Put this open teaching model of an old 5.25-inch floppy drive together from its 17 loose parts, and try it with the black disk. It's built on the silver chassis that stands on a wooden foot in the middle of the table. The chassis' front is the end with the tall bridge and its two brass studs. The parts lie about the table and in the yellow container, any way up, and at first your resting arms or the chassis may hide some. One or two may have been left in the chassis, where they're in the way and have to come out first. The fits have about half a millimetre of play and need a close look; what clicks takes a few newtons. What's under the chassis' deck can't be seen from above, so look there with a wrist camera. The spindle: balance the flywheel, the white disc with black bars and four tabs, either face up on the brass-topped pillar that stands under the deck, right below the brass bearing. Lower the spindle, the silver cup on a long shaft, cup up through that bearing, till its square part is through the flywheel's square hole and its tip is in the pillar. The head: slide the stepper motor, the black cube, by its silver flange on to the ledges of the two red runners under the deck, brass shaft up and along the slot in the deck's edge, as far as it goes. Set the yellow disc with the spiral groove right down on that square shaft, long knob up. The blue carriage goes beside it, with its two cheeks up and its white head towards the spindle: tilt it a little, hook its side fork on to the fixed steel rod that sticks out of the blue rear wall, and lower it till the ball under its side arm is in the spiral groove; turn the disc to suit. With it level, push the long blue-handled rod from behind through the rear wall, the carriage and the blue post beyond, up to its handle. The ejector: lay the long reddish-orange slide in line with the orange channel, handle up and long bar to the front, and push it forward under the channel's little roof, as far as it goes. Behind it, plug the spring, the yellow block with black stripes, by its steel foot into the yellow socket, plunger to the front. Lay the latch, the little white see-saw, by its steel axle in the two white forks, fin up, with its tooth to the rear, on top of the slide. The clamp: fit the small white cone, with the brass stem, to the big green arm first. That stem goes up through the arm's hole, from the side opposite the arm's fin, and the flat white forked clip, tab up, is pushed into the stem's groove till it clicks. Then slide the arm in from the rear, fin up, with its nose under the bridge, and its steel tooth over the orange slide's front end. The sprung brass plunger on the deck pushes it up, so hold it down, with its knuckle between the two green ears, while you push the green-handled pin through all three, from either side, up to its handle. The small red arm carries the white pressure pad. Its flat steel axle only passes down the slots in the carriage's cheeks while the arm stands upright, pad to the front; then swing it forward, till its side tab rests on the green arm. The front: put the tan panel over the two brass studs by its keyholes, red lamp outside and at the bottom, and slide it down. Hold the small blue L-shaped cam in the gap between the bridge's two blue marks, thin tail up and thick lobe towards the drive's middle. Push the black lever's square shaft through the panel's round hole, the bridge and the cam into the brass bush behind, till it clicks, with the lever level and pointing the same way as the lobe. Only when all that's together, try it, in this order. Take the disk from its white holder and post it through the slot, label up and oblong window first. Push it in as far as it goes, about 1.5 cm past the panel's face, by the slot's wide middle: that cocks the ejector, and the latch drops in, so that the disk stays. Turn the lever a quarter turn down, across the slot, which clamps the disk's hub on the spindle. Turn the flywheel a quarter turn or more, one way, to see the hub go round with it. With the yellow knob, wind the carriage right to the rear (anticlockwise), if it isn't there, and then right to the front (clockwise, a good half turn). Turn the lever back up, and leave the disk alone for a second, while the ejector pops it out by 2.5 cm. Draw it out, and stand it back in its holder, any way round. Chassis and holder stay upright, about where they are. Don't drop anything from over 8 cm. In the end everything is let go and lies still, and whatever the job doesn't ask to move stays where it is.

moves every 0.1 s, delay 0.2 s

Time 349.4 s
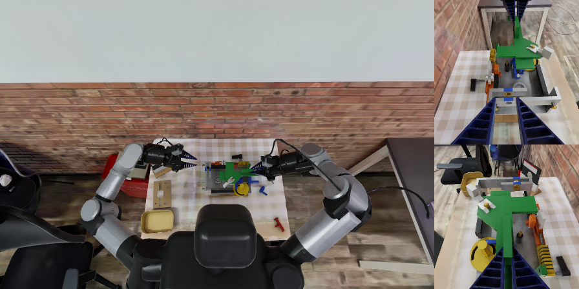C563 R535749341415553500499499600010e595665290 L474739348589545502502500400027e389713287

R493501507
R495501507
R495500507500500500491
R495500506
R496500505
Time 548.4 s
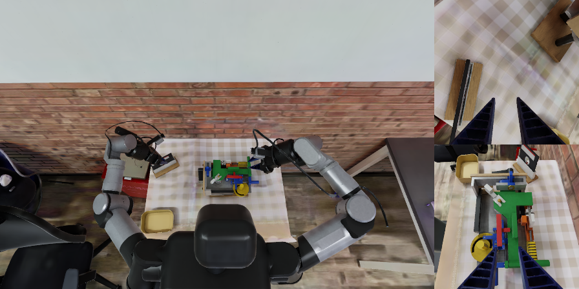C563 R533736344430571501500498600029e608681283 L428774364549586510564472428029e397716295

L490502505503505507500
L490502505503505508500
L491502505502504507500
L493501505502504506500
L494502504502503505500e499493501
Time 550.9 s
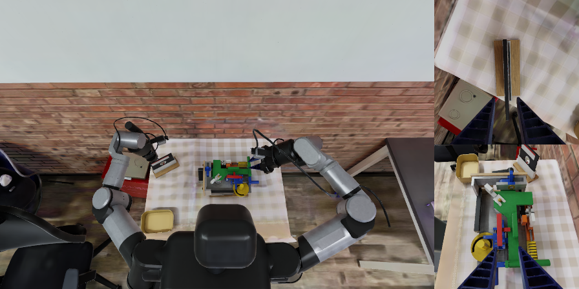C563 R533736344430571501500498600029e608680283 L415777371520597516550503414029e398710297

hold
L502508500
L503515501
L504518501499500501500
L503515501
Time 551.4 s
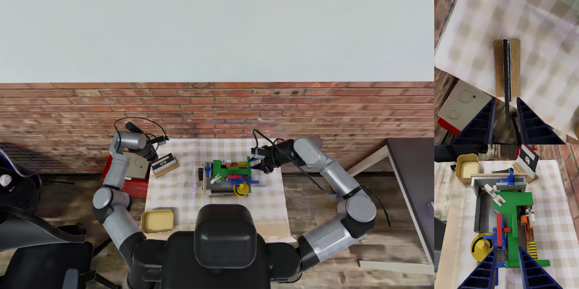C563 R533736344430571501500498600029e608680283 L415780372520597516551503414029e399711297

L503510501
L502508501
L502508501
L501507501
L501506501
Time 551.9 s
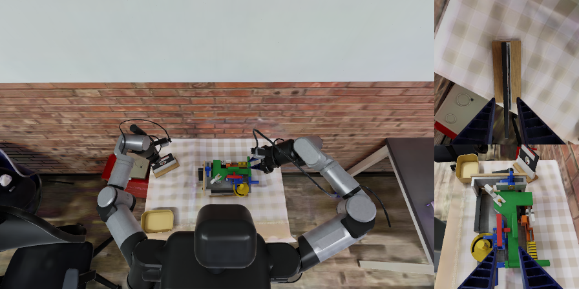C563 R533736344430571501500498600029e608680283 L417786372519597515551503414029e401714298

L501504500
L501505500
L501506501
L502505500
L501502500500500500471
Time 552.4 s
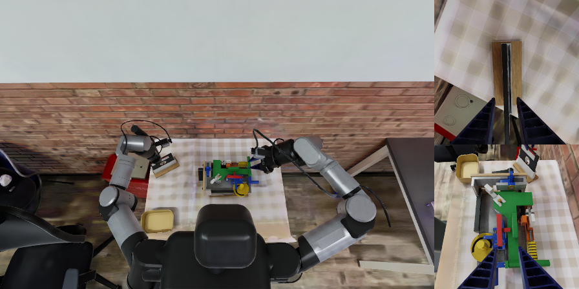C563 R533736344430571501500498600029e608680283 L417788373519597515551503414029e402715299

L500501500500500500471
L501500500500500500486
L501500500500500500495
L501500500500500500495
L501500500500500500495
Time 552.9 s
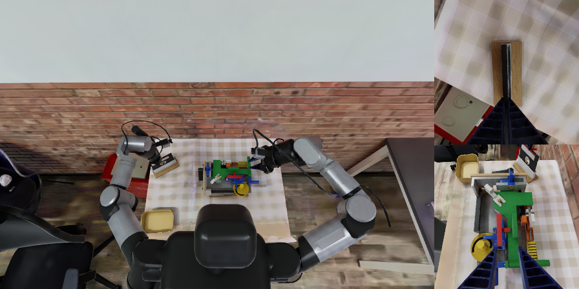C563 R533736344430571501500498600029e608680283 L417789373519597515551503414006e402714299

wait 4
L500490500
L500481500
L499473502
L500472502
L500473502
L500473502
L503478498498497495495
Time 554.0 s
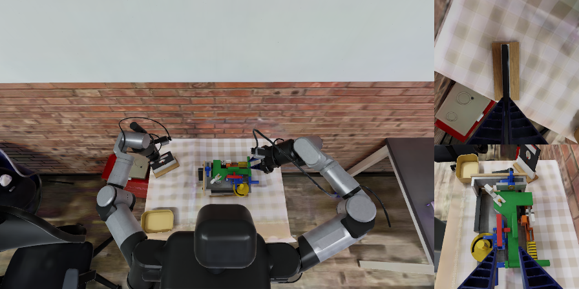C563 R533736344430571501500498600029e608680283 L417778372519597514551503414006e401711299

L506483495496494491495
L506488492494492488495
L509488490493491485495
L510490490492491485495
L510492490492491485495
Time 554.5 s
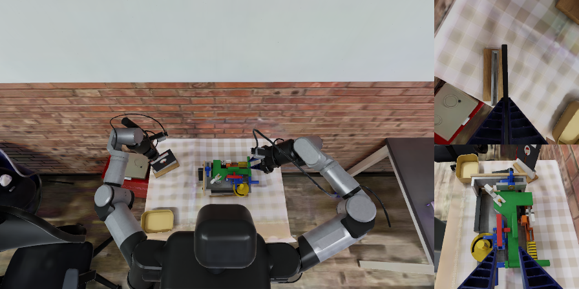C563 R533736344430571501500498600029e608680283 L421771368535593509558486420006e401708300

L510493491492490484495
L509495490492490485495
L509498489492491485495
L509498490492491485495
L509499490492490485495
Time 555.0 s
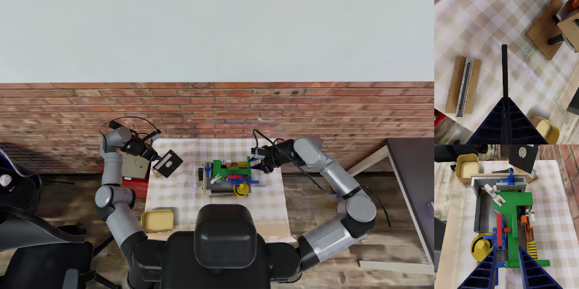C563 R533736344430571501500498600029e608680283 L427768363558581504562458434006e401710299

L509500490492491484495
L508502489492491484495e496508495
L509501490492490485495e493510491
L504505487491491487495
L507503488492492485495
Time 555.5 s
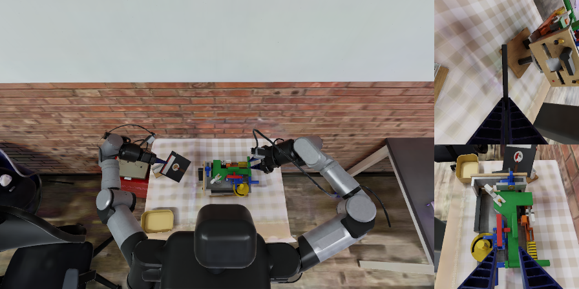C563 R533736344430571501500498600029e608680283 L433768358579562505556432453006e399715296

L508504488492491485495
L507504488492490485495
L507504487492491485495
L507505486492491485495
L507505486492491485495
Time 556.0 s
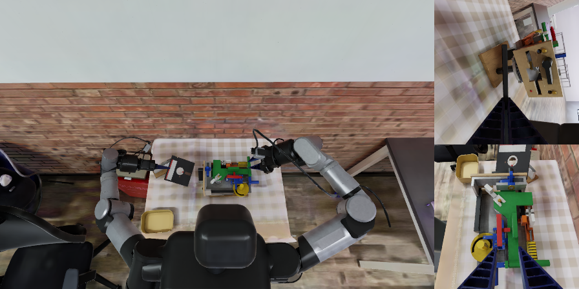C563 R533736344430571501500498600029e608680283 L437770351591539512541413472006e396726287

L506505485493491485495
L507505484493491485495
L506505482492492485495
L505504483493492486495e496516472
L504503486494493488495e496512473
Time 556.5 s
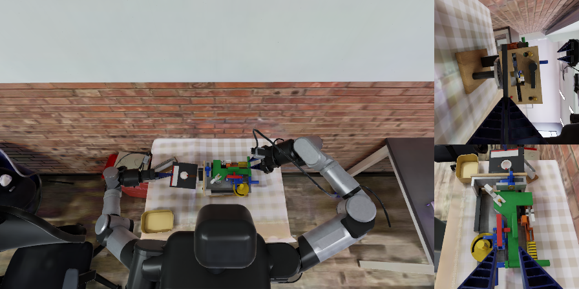C563 R533736344430571501500498600029e608680283 L441773343596515523517402491006e393737274

L503505487495496493495
L504502492497496494495
L504499494498496495495
L503500494498498496495
L503499498
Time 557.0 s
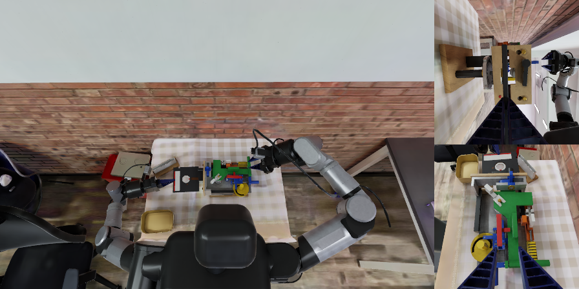C563 R533736344430571501500498600029e608680283 L444775338595502532503400500006e393742264

L504498500
L505498501
L505499501
L505499501
L503499500
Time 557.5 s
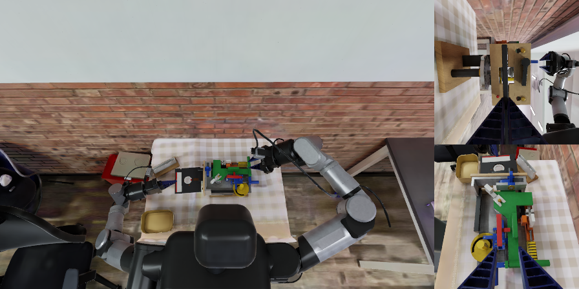C563 R533736344430571501500498600029e608680283 L446774337595501533501400500006e393744262

hold
hold
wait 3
L500500500500500498495
L500500500
hold
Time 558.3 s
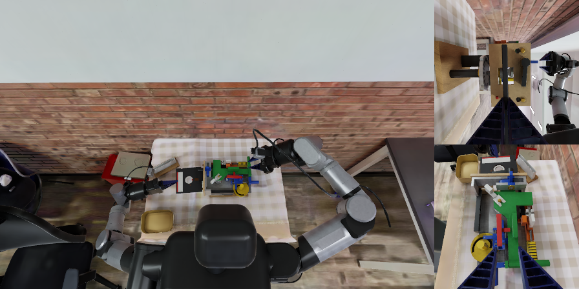C563 R533736344430571501500498600029e608680283 L447775337595500532500400500006e394744262

hold
hold
L502499501
L505499500
L507500500
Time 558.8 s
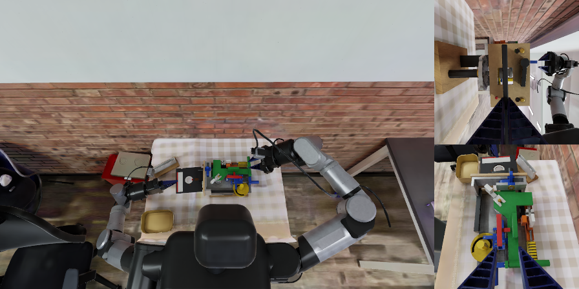C563 R533736344430571501500498600029e608680283 L447774337595499533499400500006e394745262

L507501499
L505502499
L505501498
L504501498
L504501498
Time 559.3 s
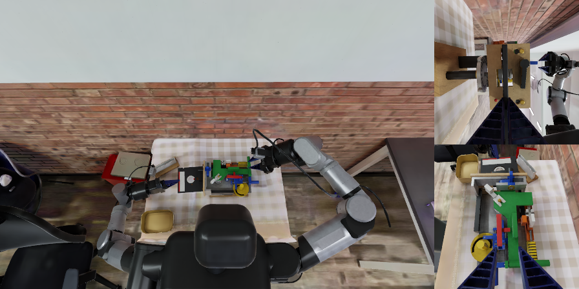C563 R533736344430571501500498600029e608680283 L449774337595499533499400500006e394745261

L504501499
L504501499
L504500497
L503500496
L502500498500501500496
